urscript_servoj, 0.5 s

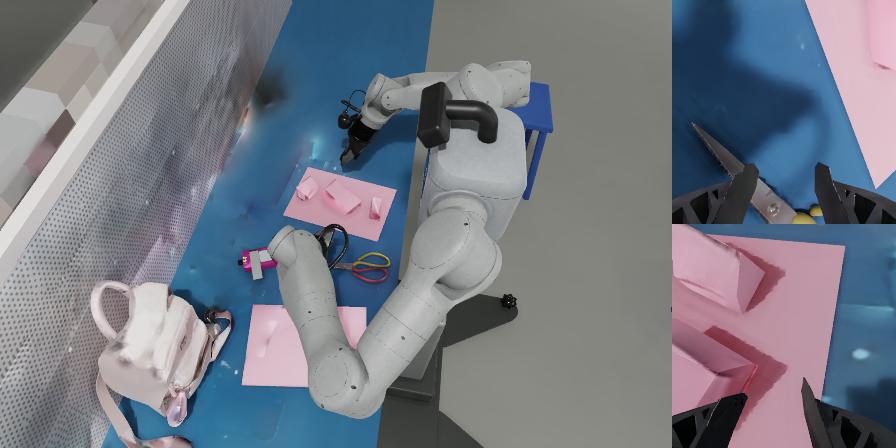R joints -143 -39 123 -127 78 56 -11, 288 -326 91, 42 21 -88, 5 -98 -21, 32. L joints 43 -39 -15 -114 -119 51 30, 283 -1 91, -10 -56 -82, -49 -69 53, 32. Camera 119 661 1174, 11 -57 -82, -98 -19 0
servoj([-2.4909, -0.6782, 2.1457, -2.2182, 1.3538, 0.9858, -0.1955]) # right
rq_move(154) # right
servoj([0.7540, -0.6880, -0.2556, -1.9884, -2.0809, 0.8871, 0.5181]) # left
rq_move(156) # left

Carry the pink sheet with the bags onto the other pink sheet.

servoj([-2.5242, -0.5952, 2.1303, -2.2294, 1.5202, 0.9485, -0.3715]) # right
rq_move(158) # right
servoj([0.6390, -0.8358, -0.1378, -1.9790, -2.2688, 0.7449, 0.8045]) # left
rq_move(158) # left
